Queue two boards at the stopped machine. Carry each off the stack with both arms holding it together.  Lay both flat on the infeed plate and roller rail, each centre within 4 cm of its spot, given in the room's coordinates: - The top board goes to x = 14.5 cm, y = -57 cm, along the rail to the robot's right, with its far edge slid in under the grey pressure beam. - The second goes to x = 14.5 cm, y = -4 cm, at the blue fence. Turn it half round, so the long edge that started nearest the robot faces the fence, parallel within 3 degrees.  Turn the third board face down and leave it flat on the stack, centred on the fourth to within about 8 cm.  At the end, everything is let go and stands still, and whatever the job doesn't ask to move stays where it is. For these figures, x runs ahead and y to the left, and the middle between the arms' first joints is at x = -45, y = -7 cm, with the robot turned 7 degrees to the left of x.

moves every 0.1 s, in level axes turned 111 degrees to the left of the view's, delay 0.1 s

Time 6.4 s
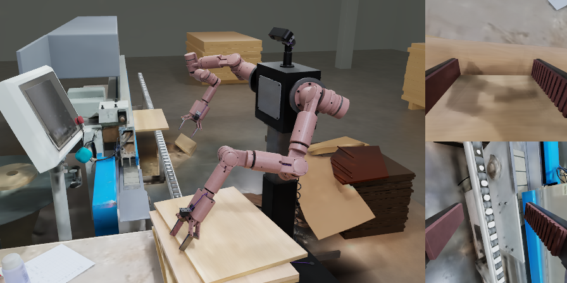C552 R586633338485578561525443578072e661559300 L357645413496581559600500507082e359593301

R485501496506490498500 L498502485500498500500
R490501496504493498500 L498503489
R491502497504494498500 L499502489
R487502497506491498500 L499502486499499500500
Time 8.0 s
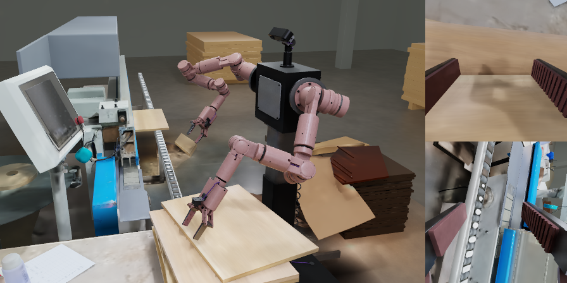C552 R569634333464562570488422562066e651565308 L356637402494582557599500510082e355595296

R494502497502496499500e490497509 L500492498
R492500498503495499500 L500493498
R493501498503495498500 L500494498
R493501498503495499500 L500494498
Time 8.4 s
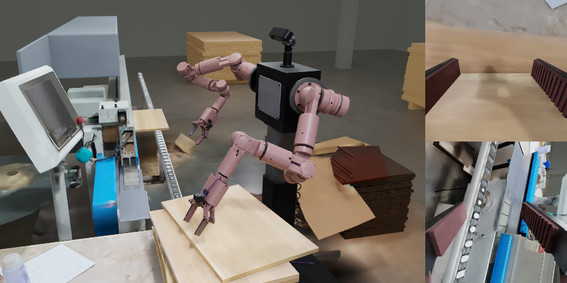C552 R566635332461560570482420558066e648566310 L356634401494582557599500510082e355595296

R494501498503496499500 L501495498
R496502498502497499500 L500496498
R495501498502497499500e494498505 L500496499
R496501499501497499500e493497506 L500497499
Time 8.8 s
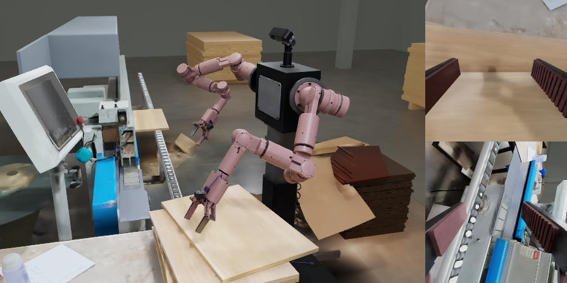C552 R564636331458557570478418553066e648567310 L356632400494582557599500510082e354594297

R496500499501497500494 L500497499
R497500499502498499494 L500497499
R497501499502498499500 L500497499
R496501499 L500497499
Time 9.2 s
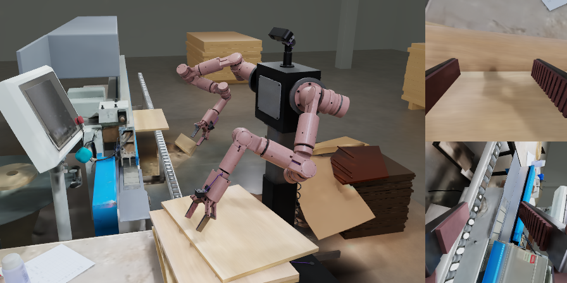C552 R562635331456556570475417550061e646566311 L356631400494582557599500510082e354594297

R497500499501498500500e494497505 L501498499
R497500498501497499500e493496506 L500498499
R497500499 L500498499
R498500500501499500500 L500498499
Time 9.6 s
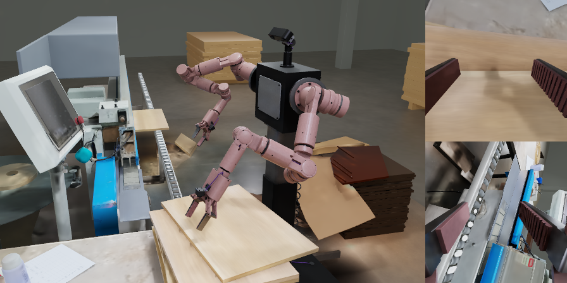C552 R561636330454556569473417549061e644566312 L356630399494582557599500510082e354594297

R498500499502498500500
R498501499 L500498499
R498501499501499499500e493498505 L500498499
R498500499501498499500e493496506 L500498500
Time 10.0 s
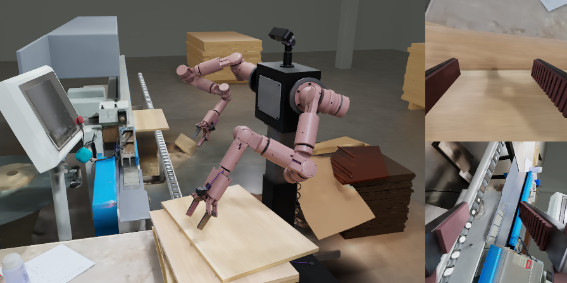C552 R560636330453554570471416546061e644567313 L356629399494582557599500510082e353593297

R496500499 L501498500
R497500500501498500500 L500498499
R498500500 L500498499
hold
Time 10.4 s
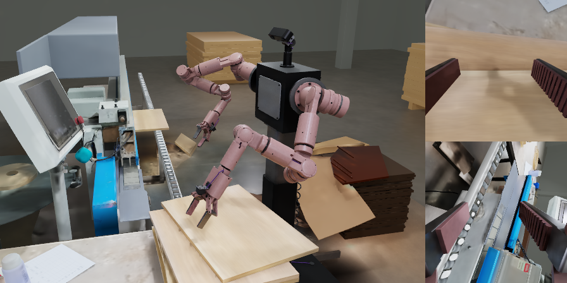C552 R559636330452554569470416544061e642566314 L356628399494582557599500510082e353593297

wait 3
Le500501499
L499501502501500500500e499501498
L498502503503500500500e497502495
L498502504503499500500e496503493
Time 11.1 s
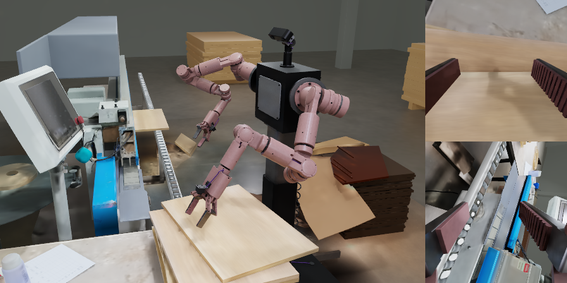C552 R559636330452554569469416544061e642566314 L357628399495581558599499510082e353593296

L496503504504499500500e495503492
L496502506505500499500e493504489
L495504506505500499500e492504488
L495503506507500499500e491504486
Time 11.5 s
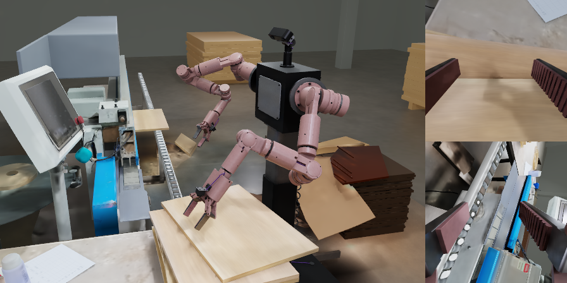C552 R559636330452554569469416544061e642566314 L355628402495577564599497511082e351595292

L496504506507500499500e490504483
L496504505507500499500e490503483
L497502505508501498500e489503480
L498501503509502498500e488502478
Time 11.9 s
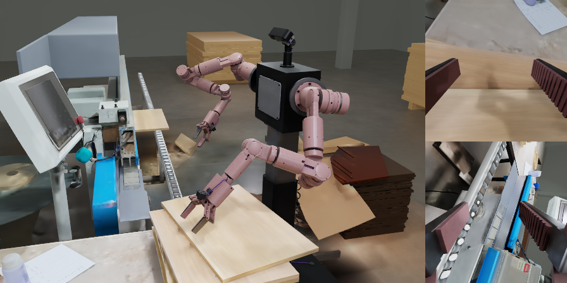C552 R559636330452554569469416544061e642566314 L354629405497569572599493510082e347596286

L500500502509502498500e488502477
L503500499509503497500e487500476
L506499498509504497500e487499475
L507498495509505496500e487497475
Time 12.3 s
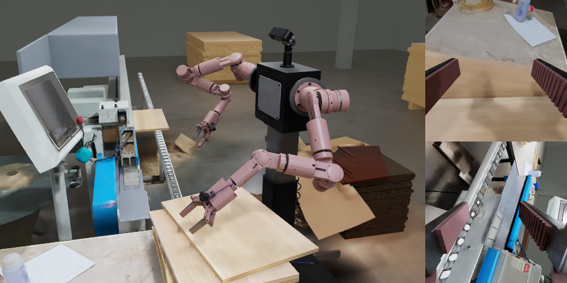C552 R559636330452554569469416544061e642566314 L355628407503558582599488505082e341596276

L511496492509506495500e487496474
L514496489509506495500e487494474
L518495486509507494500e487492474
L521495481508509494500e487490474
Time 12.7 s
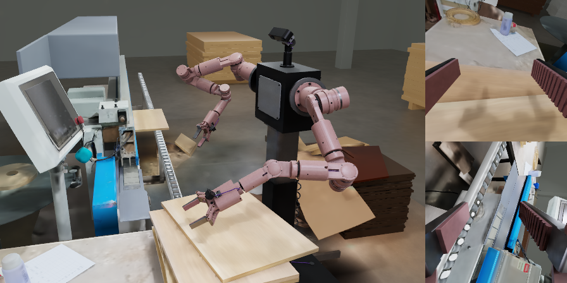C552 R559636330452554569469416544061e642566314 L361624404515543589598479494082e336594266

L523493477507509493500e488489475
L526492474507510492500e488487476
L529491470506511491500e489485477
L530490466505511490500e489484478
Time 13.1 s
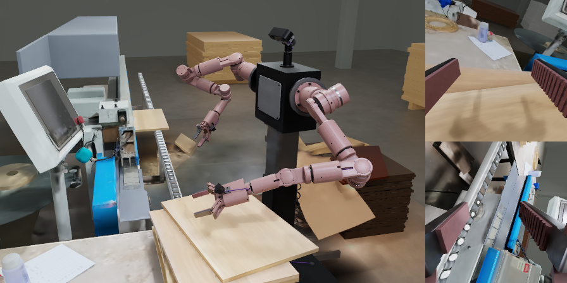C552 R559636330452554569469416544061e642566314 L373619394533530590592469476082e331589255

L531488462505512489500e490484478
L530487459504512489500e491482481
L531486455502513488500e491481482
L530484453501513487500e492480484
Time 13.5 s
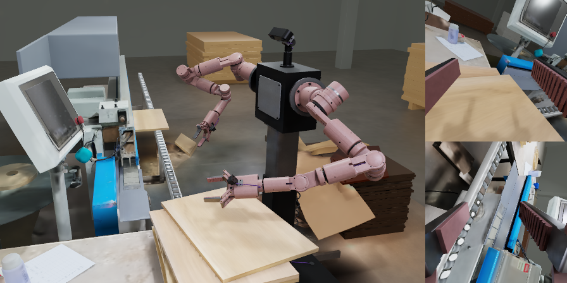C552 R559636330452554569469416544061e642566314 L386612378553515584579457458082e327582246

L528481451502513487500e493480485
L525479450501512485500e493480486
L522478451499512485500e494480488
L520475449498512485500e495479490
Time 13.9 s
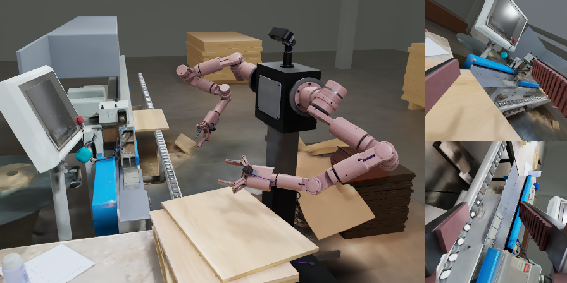C552 R559636330452554569469416544061e642566314 L398602357570499572558443443082e324574240

L515475451498511486500e495480491
L512473452498511485500e496481493
L509471454498510484500e496482495
L506470457498510484500e497483496
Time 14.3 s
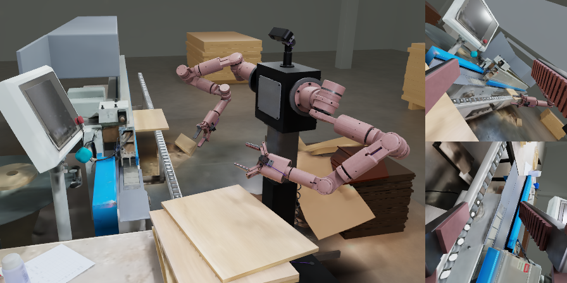C552 R559636330452554569469416544061e642566314 L405589336579482559533431436082e322565237

L502471460497510485500e497483497
L499472464497508487500e498484497
L497472466497507487500e498484497
L495474470497507487500e498487499
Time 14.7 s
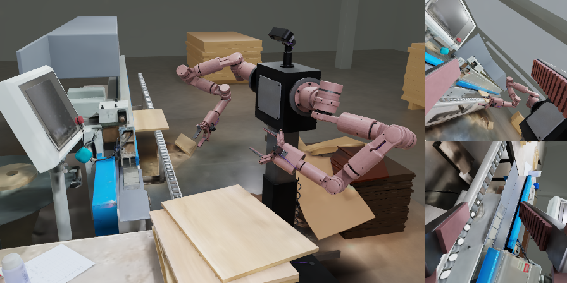C552 R559636330452554569469416544061e642566314 L405576319580466549507424435082e321559235

L494476474497506488500e499489500
L493477478497505489500e499489500
L492479481497505490500e499490500
L492483484498504492500e499493501
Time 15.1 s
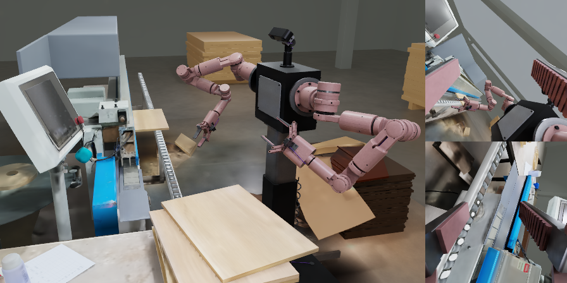C552 R559636330452554569469416544061e642566314 L402565308577454544488422439082e320554235

L493486487499503493500e499494501
L494489491499502494500e500496501
L496492494499501496500e500496500
L498496496e500497500
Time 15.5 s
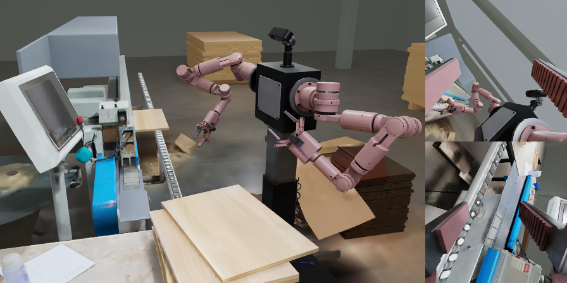C552 R559636330452554569469416544061e642566314 L400559303574447541478423440082e320551236

Le500499500
hold
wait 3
L496505504497499500500e500500501
L485520516491494500500e500500501
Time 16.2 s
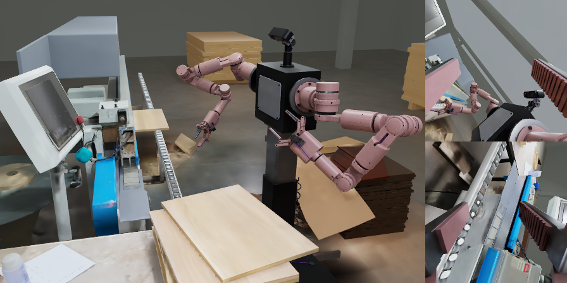C552 R559636330452554569469416544061e642566314 L399559303573446542477422442082e320551236

L471539527484488500500e499502500
L457560532477483501500e499502500
L445577528473480502500e499502499
L434591516470477503500e499503498
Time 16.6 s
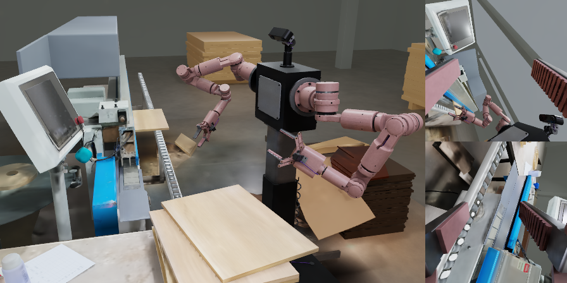C552 R559636330452554569469416544061e642566314 L384579314562462568487409461082e320551236

L428596499469476505500e500502497
L427594482470478506500e500501497
L430584469473480506500e500502498
L439569463477483506500e500501498
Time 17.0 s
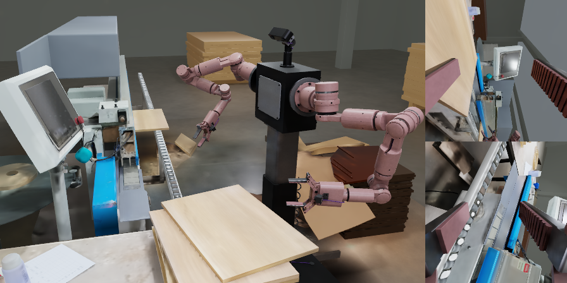C552 R559636330452554569469416544061e642566314 L354618312535502594501400502082e319552235

L454550465482487505500e500500498
L474527478490493504500e500499499
L490510491496498502500e500499499
L498502498
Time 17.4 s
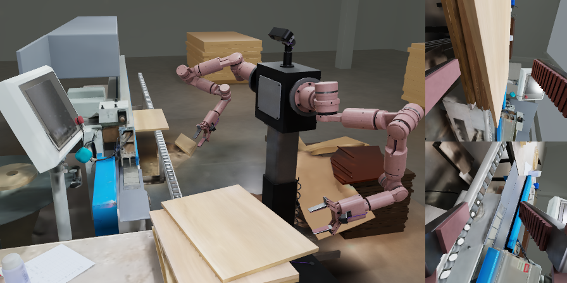C552 R559636330452554569469416544061e642566314 L337637301519525595505403525082e319553234

hold
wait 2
R494501498501499500500 L500503502501500499489
R488501496502498501500 L501506505503500499489
R486502495502498502500 L501506506504500499492
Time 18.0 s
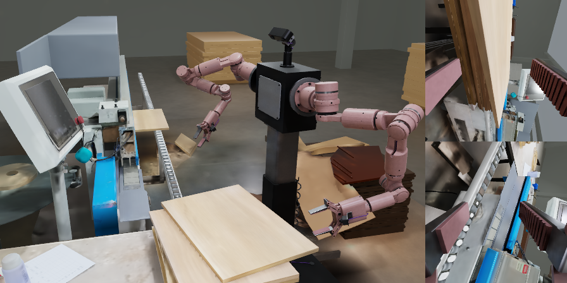C552 R557636330451553569469415543061e641567314 L336638301519525595505403524076e320554233

R486502496501498502500 L501506506504499499500
R486502496501498502500 L501506506504499500500
R487502496502498502500 L501506506504500499500
R491502496 L501505505503500499500
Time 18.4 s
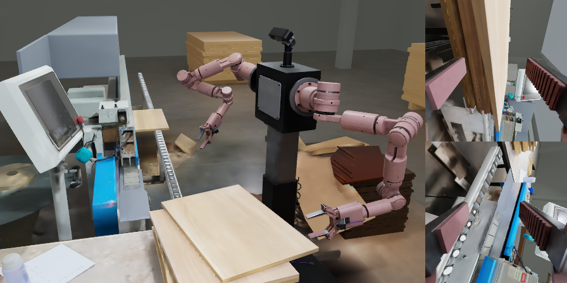C552 R551637328447549569471413540061e637572314 L337641303518519596503402519071e321560230

R491501497501499501500e488505504 L501504505503500500490
R487501496501498501500e486507504 L501505506504500500490
R485502495501498501500 L502505507504500499492
R486501496502498502500 L502505507504500499500
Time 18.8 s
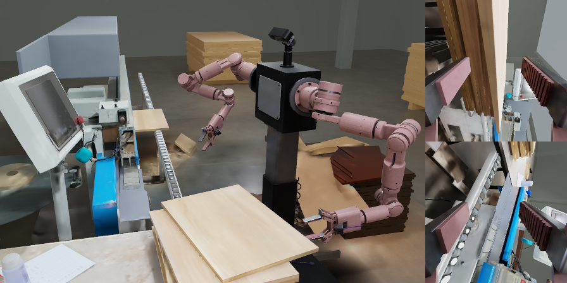C552 R547637327445547569471412538061e633576315 L337643305519515597503401514062e323567229

R487501496502498502500 L501506506504500499500
R487502496501498502500 L501506506503500499500
R488502496 L502505506503500500500
R488501496502498501493 L502503507502500500491
